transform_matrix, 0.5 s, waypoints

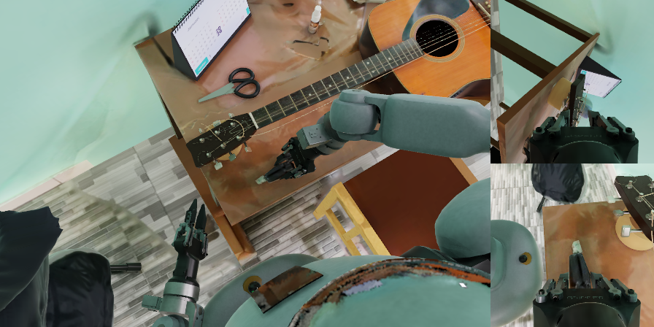R 319 -190 31, 12 46 -88, 98 -17 4, 35. L 331 30 94, 77 -61 -17, 43 30 85, 31. Camera 99 43 1111, 25 -15 -96, -51 -86 0
right matrix: 0.135 0.984 0.118 0.319 0.872 -0.174 0.458 -0.190 0.471 0.041 -0.881 0.031; gripper: 0.035
left matrix: 0.471 0.427 0.772 0.331 0.733 0.297 -0.611 0.030 -0.490 0.854 -0.173 0.094; gripper: 0.031

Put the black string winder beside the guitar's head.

right matrix: 0.098 0.990 0.104 0.321 0.878 -0.135 0.459 -0.182 0.468 0.047 -0.882 0.021; gripper: 0.000
left matrix: 0.470 0.426 0.773 0.332 0.734 0.298 -0.611 0.030 -0.490 0.854 -0.173 0.094
